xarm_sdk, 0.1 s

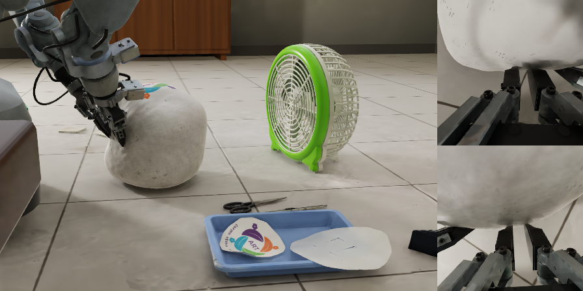R 238 -44 128, 31 41 -86, 15 -91 -38, 14. L 231 25 131, 40 -43 -81, 13 -85 51, 11. Camera -77 -1175 424, 43 86 -26, 89 -45 0
right.set_servo_cartesian([238.3, -43.9, 128.0, -156.3, -20.1, 0.7])
right.set_gripper_position(116)
left.set_servo_cartesian([230.5, 25.2, 131.2, 147.8, -16.4, 19.0])
left.set_gripper_position(90)

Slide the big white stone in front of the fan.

right.set_servo_cartesian([268.0, -41.7, 134.6, -155.2, -23.8, -1.3])
left.set_servo_cartesian([259.8, 32.0, 136.1, 147.3, -19.6, 21.6])
left.set_gripper_position(97)
